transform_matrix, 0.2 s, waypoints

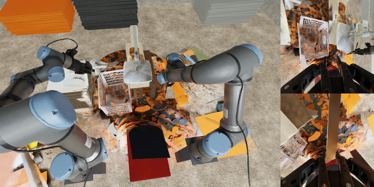R 538 -274 -58, -19 12 -98, -53 -85 0, 30. L 576 281 195, 22 -52 -83, 1 -85 53, 31. Camera -74 17 934, 50 -6 -86, -13 -99 0
right matrix: 0.829 -0.528 -0.186 0.538 -0.514 -0.849 0.120 -0.274 -0.222 -0.004 -0.975 -0.058; gripper: 0.030
left matrix: 0.974 0.007 0.225 0.576 0.125 -0.848 -0.515 0.281 0.187 0.530 -0.827 0.195; gripper: 0.031

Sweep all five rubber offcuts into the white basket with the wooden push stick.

right matrix: 0.725 -0.673 -0.147 0.554 -0.656 -0.740 0.149 -0.457 -0.209 -0.012 -0.978 -0.188; gripper: 0.000
left matrix: 0.974 0.003 0.225 0.576 0.122 -0.849 -0.514 0.281 0.190 0.528 -0.828 0.195
